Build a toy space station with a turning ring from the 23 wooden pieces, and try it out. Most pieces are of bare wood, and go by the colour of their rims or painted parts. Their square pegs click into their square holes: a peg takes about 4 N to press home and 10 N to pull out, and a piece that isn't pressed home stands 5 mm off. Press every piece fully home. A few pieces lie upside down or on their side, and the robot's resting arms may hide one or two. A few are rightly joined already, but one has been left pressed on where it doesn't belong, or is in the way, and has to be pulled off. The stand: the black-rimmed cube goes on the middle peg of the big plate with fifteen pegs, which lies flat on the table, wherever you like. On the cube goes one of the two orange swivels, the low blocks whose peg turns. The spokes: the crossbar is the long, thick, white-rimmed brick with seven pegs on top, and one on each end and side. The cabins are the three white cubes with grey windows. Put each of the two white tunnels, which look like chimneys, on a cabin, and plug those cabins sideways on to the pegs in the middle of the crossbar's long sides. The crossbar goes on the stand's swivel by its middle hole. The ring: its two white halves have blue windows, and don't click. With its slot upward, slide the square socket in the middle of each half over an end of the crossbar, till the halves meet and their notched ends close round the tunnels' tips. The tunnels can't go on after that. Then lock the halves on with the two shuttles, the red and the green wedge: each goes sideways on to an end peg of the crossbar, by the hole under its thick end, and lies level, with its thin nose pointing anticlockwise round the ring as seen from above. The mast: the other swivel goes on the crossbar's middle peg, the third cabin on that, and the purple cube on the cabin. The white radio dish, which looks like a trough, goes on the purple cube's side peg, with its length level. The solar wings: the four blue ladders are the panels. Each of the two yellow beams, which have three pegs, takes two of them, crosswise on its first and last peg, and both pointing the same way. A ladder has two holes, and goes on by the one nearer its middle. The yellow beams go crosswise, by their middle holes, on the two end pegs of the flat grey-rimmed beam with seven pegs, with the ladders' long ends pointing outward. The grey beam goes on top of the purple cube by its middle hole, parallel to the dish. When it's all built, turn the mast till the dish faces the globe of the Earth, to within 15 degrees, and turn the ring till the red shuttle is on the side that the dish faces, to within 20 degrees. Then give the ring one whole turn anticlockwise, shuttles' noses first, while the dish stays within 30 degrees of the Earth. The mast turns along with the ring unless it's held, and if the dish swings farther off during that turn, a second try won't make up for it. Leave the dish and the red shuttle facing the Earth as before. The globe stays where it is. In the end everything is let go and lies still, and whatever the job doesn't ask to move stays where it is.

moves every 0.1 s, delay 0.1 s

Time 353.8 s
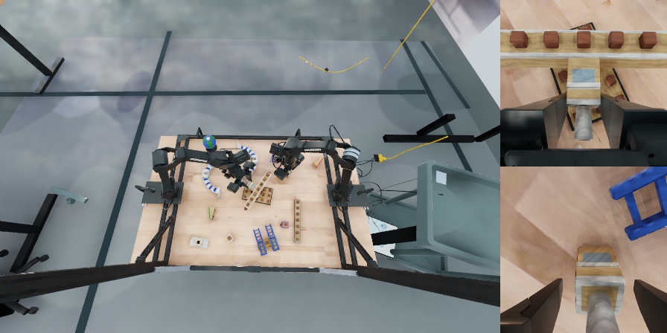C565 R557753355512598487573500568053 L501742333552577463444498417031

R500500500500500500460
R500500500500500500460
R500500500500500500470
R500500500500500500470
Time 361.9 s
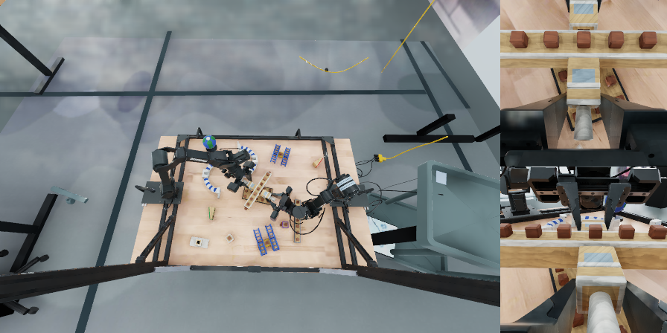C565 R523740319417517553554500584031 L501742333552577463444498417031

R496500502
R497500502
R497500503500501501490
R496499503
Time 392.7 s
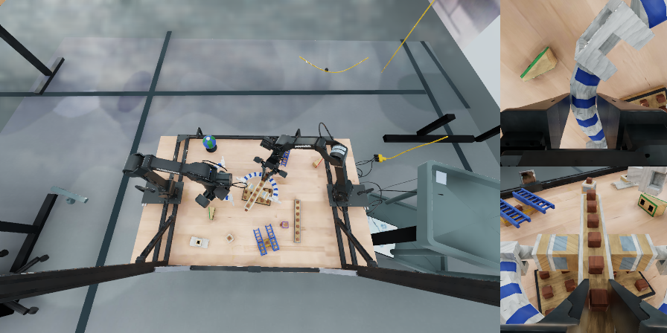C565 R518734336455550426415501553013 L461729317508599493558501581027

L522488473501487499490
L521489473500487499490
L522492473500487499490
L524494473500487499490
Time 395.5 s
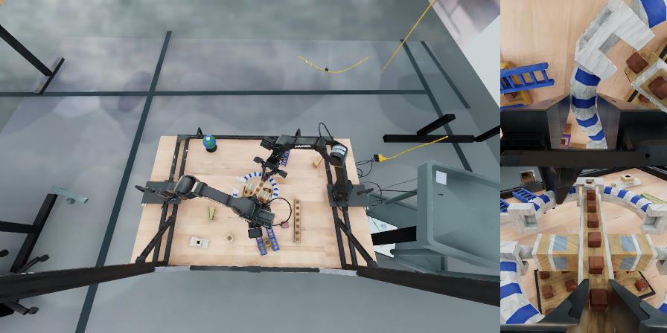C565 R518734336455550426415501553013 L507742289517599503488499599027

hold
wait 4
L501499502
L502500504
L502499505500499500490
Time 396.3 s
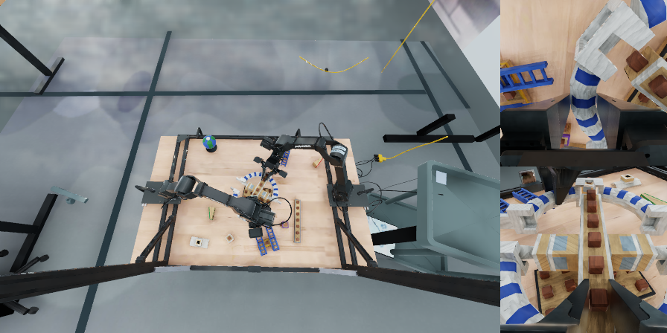C565 R518734336455550426415501553013 L508742290517598503488499599027

L502500505
L502500504
L502500505500500501490
L503499505
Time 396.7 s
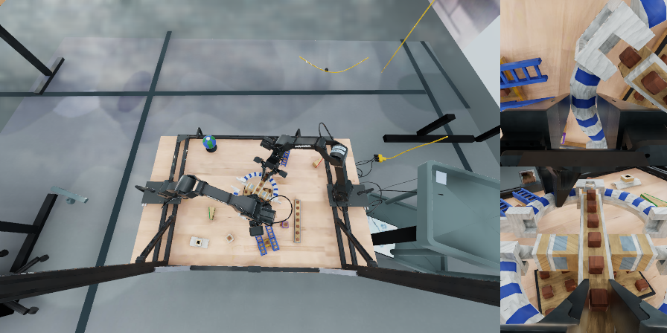C565 R518734336455550426415501553013 L509742292517599503487499599027

L502499504
L502500504
L502500504
L502500503
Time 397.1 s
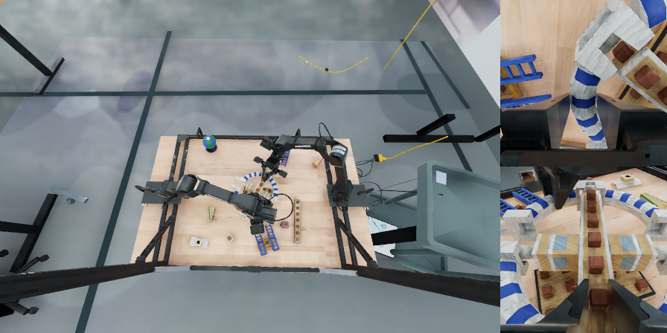C565 R518734336455550426415501553013 L510741293516599503487499599027

L503499504
L503500503
L502500504
L502500504
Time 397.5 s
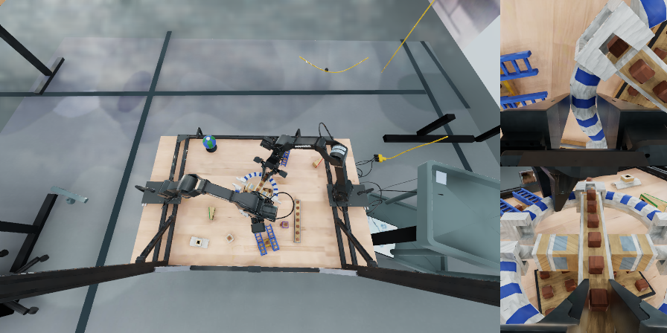C565 R518734336455550426415501553013 L511741295516599503487499599027

L502501504
L503500504
L503500504
L503500504
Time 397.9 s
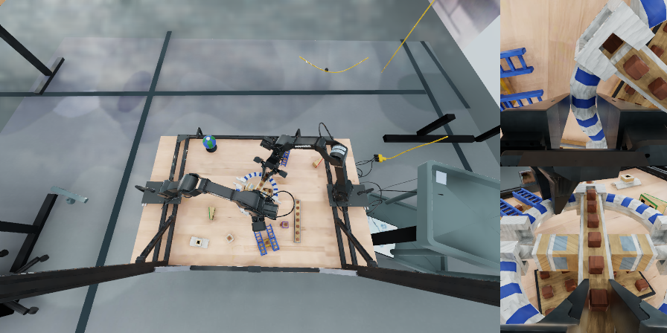C565 R518734336455550426415501553013 L511741296516599503487499599027

L502500504
L502499504
L502499503
L503500504
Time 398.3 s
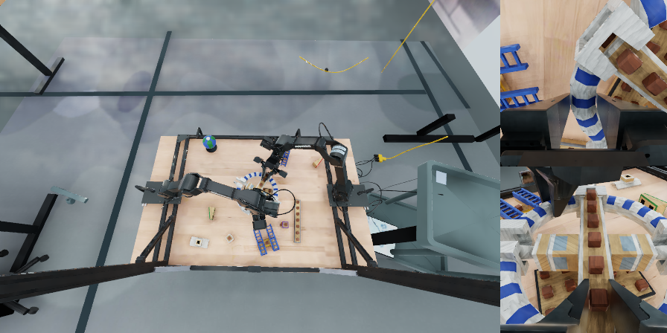C565 R518734336455550426415501553013 L512741298516599503487499599027

L502501505
L503500505
L502500504
L503500504
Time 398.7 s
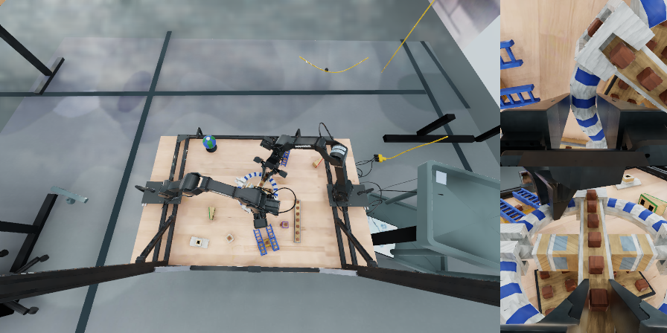C565 R518734336455550426415501553013 L513742300516599503487499599027

L503500504
L502500504
L502500504
L502500504
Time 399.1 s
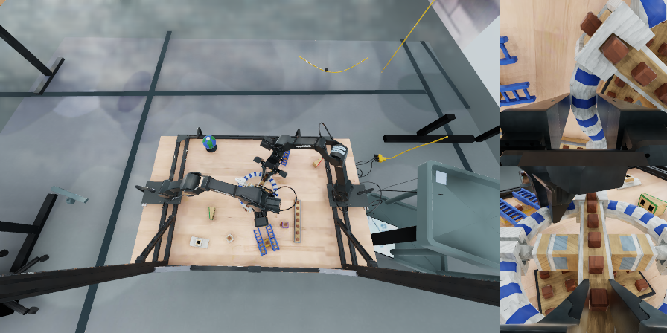C565 R518734336455550426415501553013 L514742301516599503487499599027

L502499503
L502500504501499500490
L502500505
L502500505501499499490
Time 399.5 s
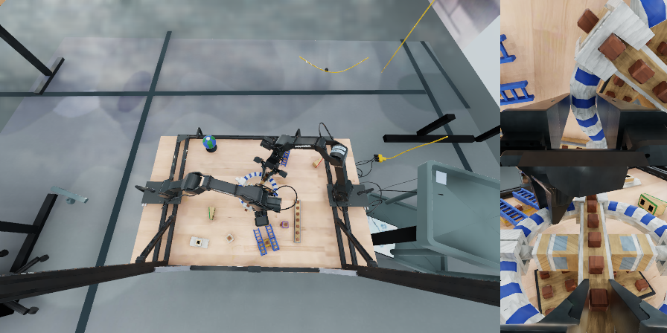C565 R518734336455550426415501553013 L515742302515599503487499599027

L503499506
L503500508
L503499507501499499490
L504499508
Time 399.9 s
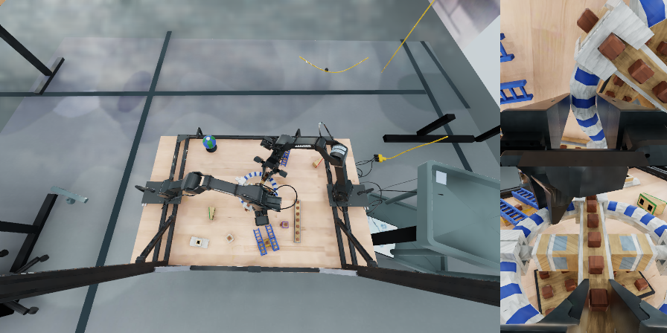C565 R518734336454550427415500553013 L515741302515599502487500599027

L500500500500500500490
L500500500
L501500503
L501500502
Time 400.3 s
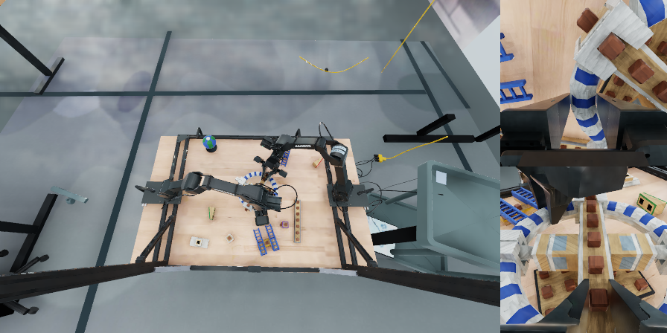C565 R518734337454550427415500553013 L515742302516599502487500599027

L501500502
L501500502
L500500500
L500499500500500500507
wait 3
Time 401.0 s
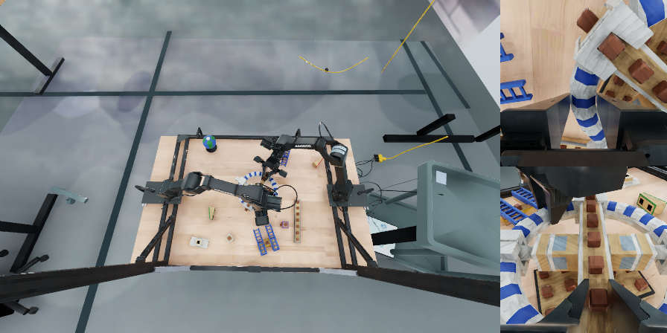C565 R518734337454550427415500553013 L515742302516599503487499599027

hold
L500500500500500500514
L500500501500500500511
L500501500500500500507
hold
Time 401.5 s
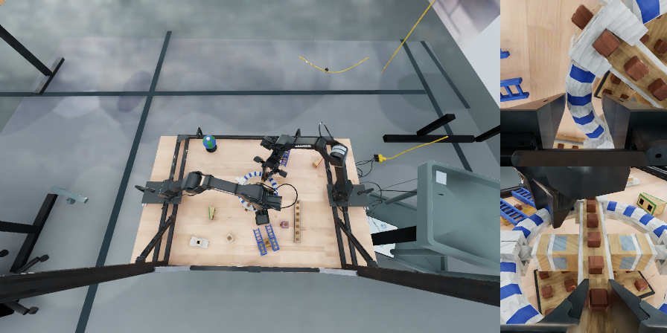C565 R518734336454550427415500553013 L515741303516599503486499599038

hold
hold
R500499500500500500507 L498490500
R499499501 L497480500
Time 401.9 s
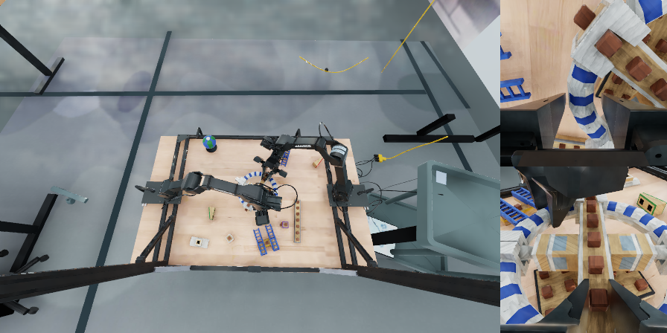C565 R518734336454550427415500553013 L515741303516599503487499599038

R499500501500500500525 L497473499
R500499501500500500525 L497473499
R502493504500500500516 L484479495500502500508
R504487507 L473484490501504499508
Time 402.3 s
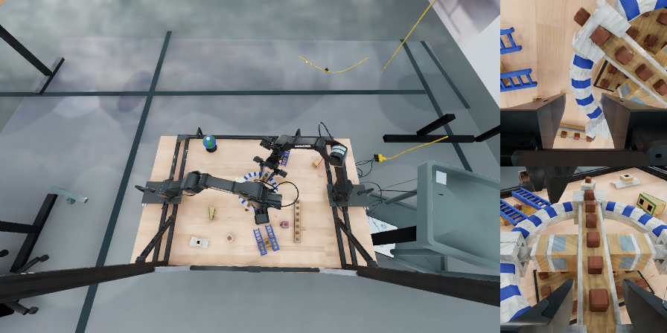C565 R517734337454550427415500553036 L513731303516599503487499599039

R505485508 L469487488501504499505
R505484508 L468490490500504499508
R506483508 L466493493500504499507
R506484507 L467495494500504499505
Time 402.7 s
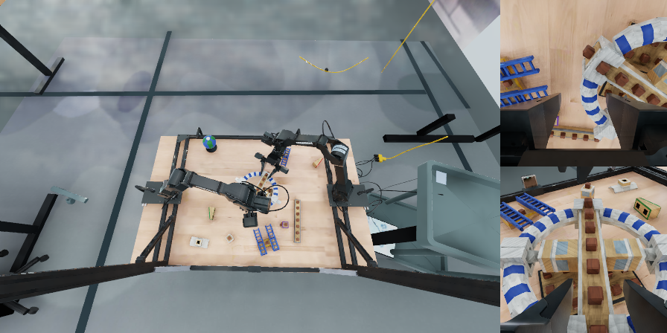C565 R519728339455550426415501553037 L501726299518598503493499600050

R497491496502500499500 L466497495500504499509
R489498484504499497500 L464498497500503499508
R486501478505499496500 L465500499500503499505
R487500479505499497500 L465503500501503499508
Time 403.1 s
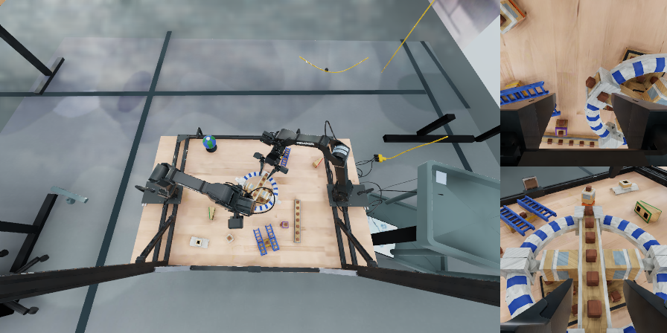C565 R517725336457554428415501552037 L487724297519598502498499600060

R487499479504500497500 L465505500501503499508
R487498479504500498500 L465507501500503499505
R487497478504500498500 L466508503500503499508
R487497478504501499500 L466510504500503499508
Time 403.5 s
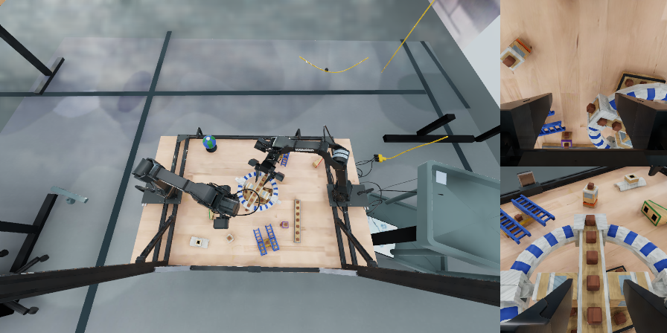C565 R512726328460560431414502551037 L473725297521598501503498600069

R487496479504501499500 L467511504500503499505
R493498488 L467513505500503499506
R498498496 L468515506500503499505
L469515507500503499500
